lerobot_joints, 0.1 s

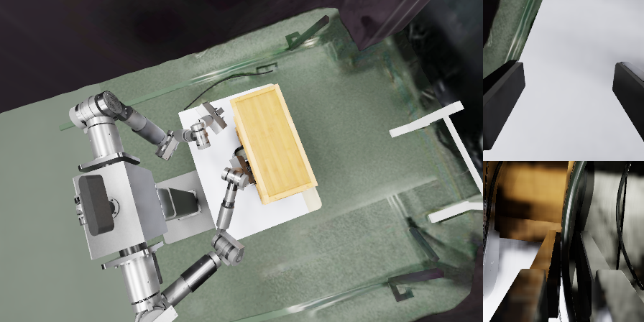R joints 152 -106 -136 -64 19 99 43, 512 24 73, 42 4 -91, 12 -99 1, 7. L joints -105 -108 132 -119 51 130 -24, 449 347 163, 37 41 -83, 36 -89 -27, 48. Camera 403 -119 1358, 6 16 -99, 95 -33 1
{"right_j1.pos": 152.0, "right_j2.pos": -106.0, "right_j3.pos": -136.2, "right_j4.pos": -63.7, "right_j5.pos": 18.6, "right_j6.pos": 98.5, "right_j7.pos": 43.1, "right_grip.pos": 9, "left_j1.pos": -105.4, "left_j2.pos": -108.2, "left_j3.pos": 131.6, "left_j4.pos": -118.8, "left_j5.pos": 50.9, "left_j6.pos": 130.5, "left_j7.pos": -24.3, "left_grip.pos": 60}

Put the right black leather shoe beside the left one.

{"right_j1.pos": 151.9, "right_j2.pos": -106.0, "right_j3.pos": -136.4, "right_j4.pos": -63.7, "right_j5.pos": 18.4, "right_j6.pos": 98.1, "right_j7.pos": 43.2, "right_grip.pos": 0, "left_j1.pos": -105.4, "left_j2.pos": -108.2, "left_j3.pos": 131.6, "left_j4.pos": -118.8, "left_j5.pos": 50.9, "left_j6.pos": 130.5, "left_j7.pos": -24.3, "left_grip.pos": 60}
